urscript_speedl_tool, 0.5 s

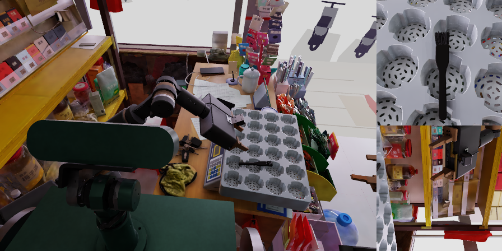R 439 480 353, -98 0 22, 0 -100 0, 72. L 150 489 475, 75 66 0, 0 1 -100, 72. Base. Camera 772, -1 68 74, 100 2 0

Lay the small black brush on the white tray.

halt
